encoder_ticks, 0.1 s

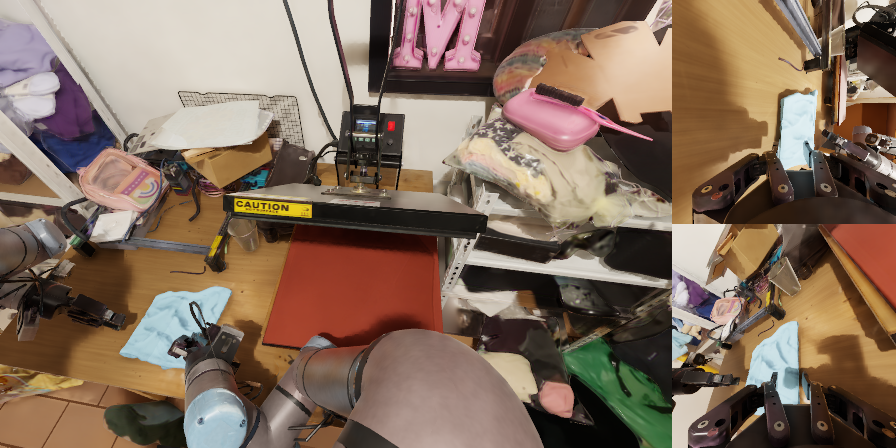R joints 152 -51 115 -201 -103 -108, 265 347 60, 53 53 -66, -5 -76 -65, 41. L joints 134 -61 106 -90 -123 239, 294 570 53, -5 -80 -60, 1 -60 80, 41. Camera 73 1 752, 61 11 -78, 11 -99 -5
3774,1466,3353,-235,881,819,41,3570,1348,3256,1025,644,4770,41

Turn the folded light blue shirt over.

3775,1427,3369,-212,880,820,81,3577,1340,3232,1067,647,4778,82
